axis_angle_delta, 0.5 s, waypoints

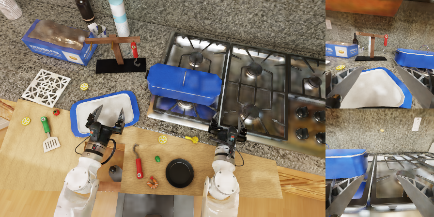R 486 -313 64, 95 -22 -22, -23 -97 -2, 87. L 487 170 90, 98 -18 -11, -17 -98 9, 86. Camera 174 -56 849, 40 2 -92, 5 -100 0

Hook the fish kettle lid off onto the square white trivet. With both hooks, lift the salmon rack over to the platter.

right position: 1.4 2.5 4.9; rotation: -0.13 0.24 0.96 4.5; gripper: 4.8
left position: 0.3 -0.8 0.5; rotation: 0.94 0.26 -0.22 10.4; gripper: 3.8
